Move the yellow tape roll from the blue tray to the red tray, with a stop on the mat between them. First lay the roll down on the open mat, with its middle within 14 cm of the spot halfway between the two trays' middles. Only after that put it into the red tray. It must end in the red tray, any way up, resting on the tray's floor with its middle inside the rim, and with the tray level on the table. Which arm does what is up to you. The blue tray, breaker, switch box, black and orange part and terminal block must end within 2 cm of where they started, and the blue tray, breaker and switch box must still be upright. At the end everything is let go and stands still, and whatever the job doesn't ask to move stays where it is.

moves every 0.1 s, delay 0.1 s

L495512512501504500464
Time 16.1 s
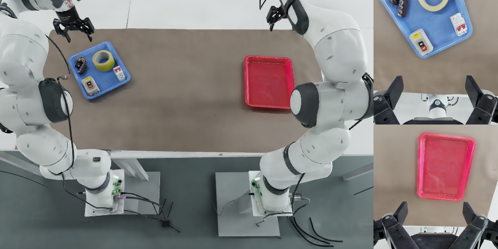C566 R590697443501600493600499502089e591647331 L376707440500599489600501505089e383647329

L491525524502508500464
L484544542503512499464
L478560554503514499479
L474571560503515499494
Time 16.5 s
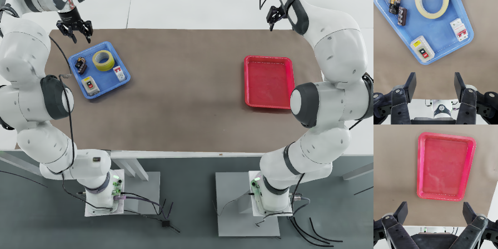C566 R590697443501600493600499502089e591647331 L373716448499600491600500496053e383649335

L473575563503515499500
L475574562504515499500
L477572562504514499500
L480573557505514498500
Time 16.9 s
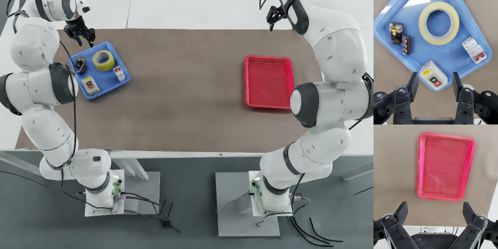C566 R590697443501600493600499502089e591647331 L366737463498600493599501483053e381654348

L483575553505515498500
L488569541505515497500
L493562531505515497500
L497537520504510497500
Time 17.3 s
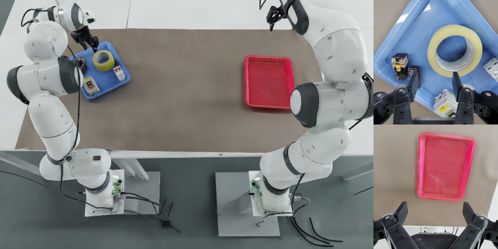C566 R590697443501600493600499502089e591647331 L361761475498600497595501469053e379663361

L500516513503506497500
L502500509502503498500
L502493508503502498500
L502493507502501498500
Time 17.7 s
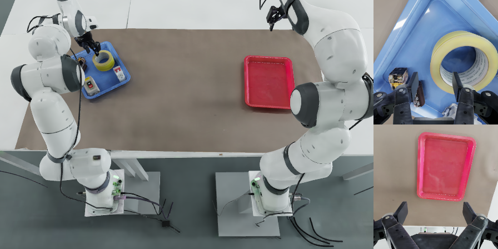C566 R590697443501600493600499502089e591647331 L360769478498600498593501463053e378667365

L502495505502501498500
L502496504502501498500
L502497503
L502497503
L502497503
L502497503
L502497503
L502497503
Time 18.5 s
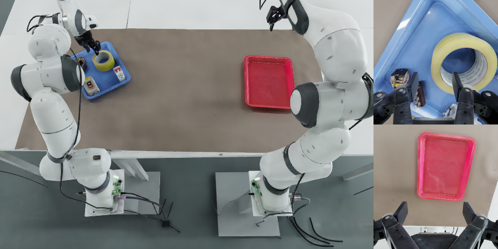C566 R590697443501600493600499502089e591647331 L361768479498600499593501463053e378667365

L501497502
L500498501
L501498501
L501498500
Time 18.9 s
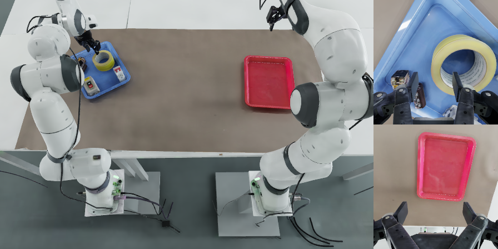C566 R590697443501600493600499502089e591647331 L361768479500600500593500462053e377667365

L501498500
L501498500
L501498500
L501498500
L500498500
L500498500
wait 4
L501506498
L502514498
L502521498
L501525498
L500523498
L500522500
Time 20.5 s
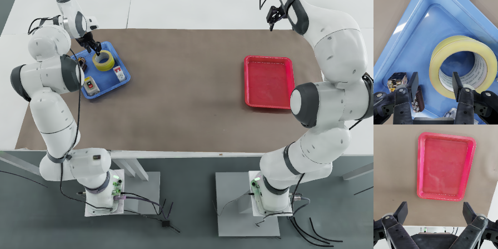C566 R590697443501600493600499502089e591647331 L361771479500600500593500462053e377667365

L500520501
L500519501
L500518501
L500518501
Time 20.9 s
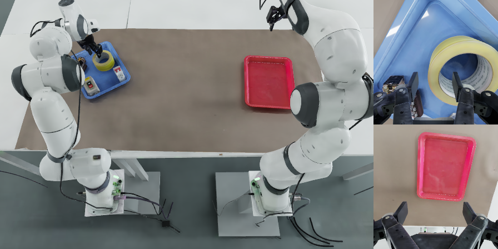C566 R590697443501600493600499502089e591647331 L361775479500600500593500462053e377668366

L500518501
L500518501
L500515501499500500460
L500512501499500500460
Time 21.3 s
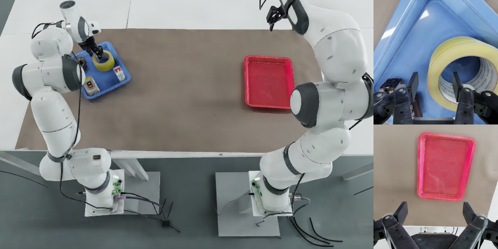C566 R590697443501600493600499502089e591647331 L361777479500600500593500462052e377669367

L500510502500500500460
L499508502500500500464
L500508502500500500479
L500508501499500500482
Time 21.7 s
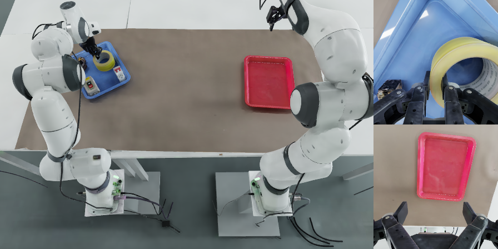C566 R590697443501600493600499502089e591647331 L361778479500600500593500462019e377669367

L500508501499500500482
L500508501499500500482
L500508501
L500508501
L500508501
L500508501
L500508501
L500508501
L500508501
L500508501
L500508501
L500508501
L500508501
L500508501
L500508501
L500508501
L500508501
L500508501
L500508501
L500493501
L500479501
L500452501
L500427501
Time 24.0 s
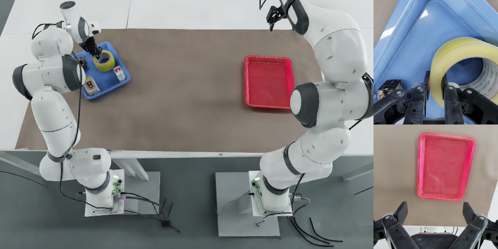C566 R590697443501600493600499502089e591647331 L361777479500600500593500462019e377669367

L506407499
L512396495
L536412488
L557432483
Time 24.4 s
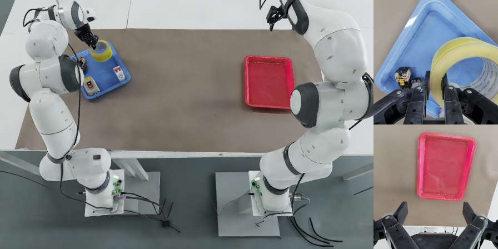C566 R590697443501600493600499502089e591647331 L364756480501600499592499461019e378666364

L576463479
L585484477500498502490
L586499473499498503490
L582505472500497504490
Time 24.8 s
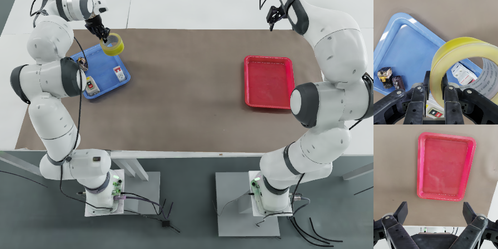C566 R590697443501600493600499502089e591647331 L387745477503600499591497460019e383661359

L577505473501497504490
L574503474502497505490
L573502475503497505490
L573501476503497505490
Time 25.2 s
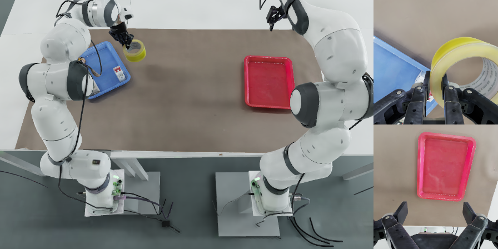C566 R590697443501600493600499502089e591647331 L415751471504600497591495460018e390660357

L573501477503497505490
L573501478503497505490
L573502481503497505490
L574505484504497504490
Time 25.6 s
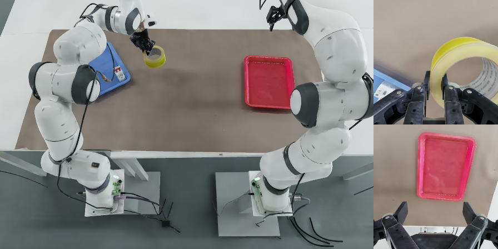C566 R590697443501600493600499502089e591647331 L440754463504600497591495460018e397660356

L575508487504497504490
L576510490504497504490
L576514493503497504490
L577517496503497504490
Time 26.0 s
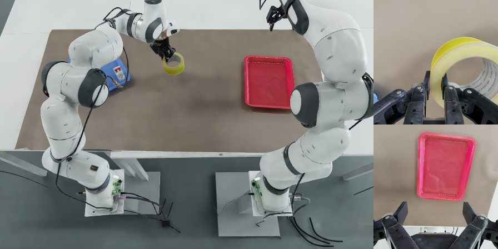C566 R590697443501600493600499502089e591647331 L465758455503600497592496460018e404662356

L570528499504497503490
L563536501504498503490
L543537505504498503490
L525533508504497503490
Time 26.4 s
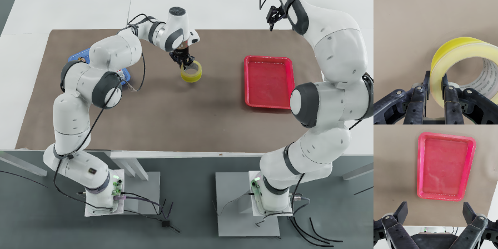C566 R590697443501600493600499502089e591647331 L487769450502600496592496460018e413670361

L510522511504497503490
L501511513504497503490
L499503512505497503490
L498501511505497503490
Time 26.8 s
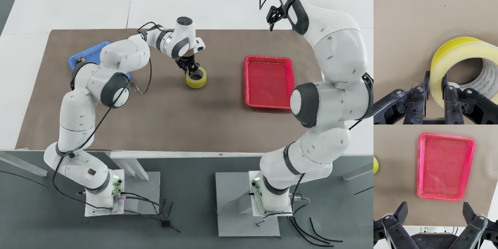C566 R590697443501600493600499502089e591647331 L492779450502600495592496460019e417676365

L498501510505498503490
L498501510505498503490
L498501510505498503490
L498501510505498503490
L498501510505498503490
L498501510505498503490
L498501508504498502490
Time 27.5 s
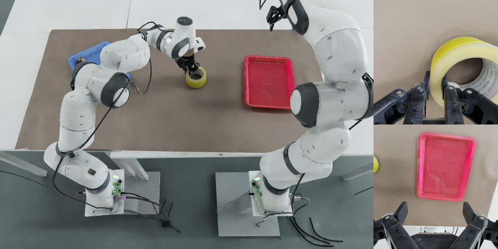C566 R590697443501600493600499502089e591647331 L492779451502600497592497461019e417676365

L499500505503498502490
L499500504
L499500503
L499500503
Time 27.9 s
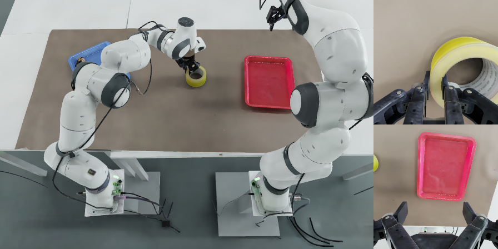C566 R590697443501600493600499502089e591647331 L492780452500600499592499462018e418676365

L499500503
L498500503
L498500503
L499500503
L499500503
L499500503
L498500503
R487509501500500500463 L498500503501500500534
R475518501501500500463 L499500502500500500534
R454532503502500500464 L499500502500500500534
